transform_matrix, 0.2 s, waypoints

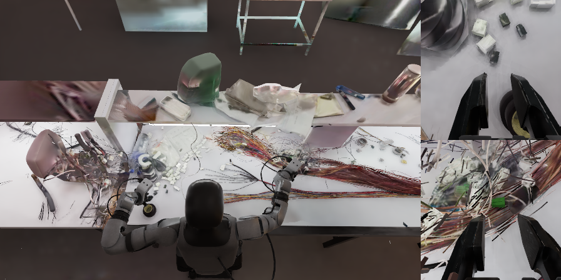R 342 -435 56, 57 -59 -57, -71 -70 1, 36. L 200 287 47, 42 -29 -86, -56 -83 1, 26. Camera -174 0 1085, 56 0 -83, 1 -100 1
right matrix: 0.408 -0.714 0.569 0.342 -0.400 -0.700 -0.592 -0.435 0.821 0.014 -0.571 0.056; gripper: 0.036
left matrix: 0.712 -0.564 0.419 0.200 -0.483 -0.826 -0.291 0.287 0.510 0.005 -0.860 0.047; gripper: 0.026

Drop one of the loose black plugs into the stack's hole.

right matrix: 0.407 -0.714 0.570 0.342 -0.401 -0.700 -0.591 -0.435 0.821 0.012 -0.571 0.056; gripper: 0.035
left matrix: 0.723 -0.542 0.427 0.204 -0.464 -0.840 -0.281 0.288 0.512 0.005 -0.859 0.043
